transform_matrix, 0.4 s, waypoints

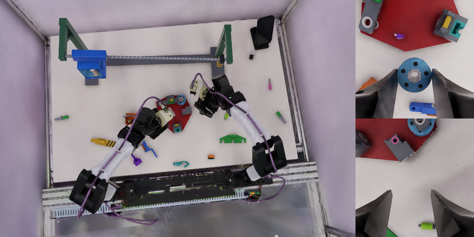R 327 -130 98, 19 57 -80, 86 -48 -14, 57. L 271 75 80, 34 -54 -77, -86 -51 -3, 45. Camera 40 21 1391, 19 -3 -98, -10 -99 1
right matrix: 0.468 0.864 0.185 0.327 0.666 -0.483 0.568 -0.130 0.580 -0.143 -0.802 0.098; gripper: 0.057
left matrix: 0.374 -0.862 0.343 0.271 -0.675 -0.506 -0.536 0.075 0.636 -0.031 -0.771 0.080; gripper: 0.045

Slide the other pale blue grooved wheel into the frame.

right matrix: 0.669 0.633 0.390 0.292 0.323 -0.720 0.614 -0.193 0.670 -0.284 -0.686 0.141; gripper: 0.056
left matrix: 0.278 -0.924 0.263 0.361 -0.726 -0.381 -0.573 0.113 0.630 -0.032 -0.776 0.083; gripper: 0.000
